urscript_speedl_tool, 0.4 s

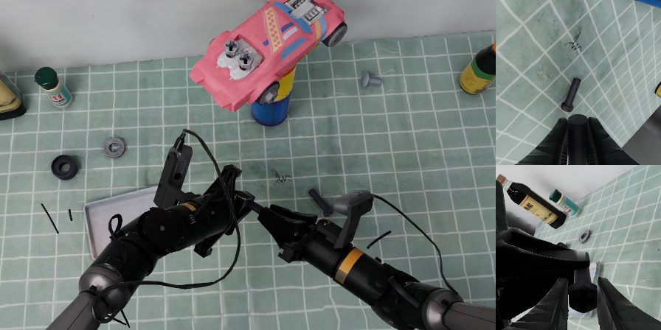R 36 808 191, -77 26 58, 54 74 39, 18. L -7 818 214, 54 74 39, 33 -62 71, 11. Camera 953, 0 95 32, 100 0 0

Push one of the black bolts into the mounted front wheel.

speedl(in_tool([-0.003, 0.004, 0.002, -0.01, 0.00, 0.05]), a=5) # right
rq_move(241) # right
speedl(in_tool([-0.001, 0.001, 0.001, 0.00, 0.00, -0.01]), a=5) # left
rq_move(179) # left
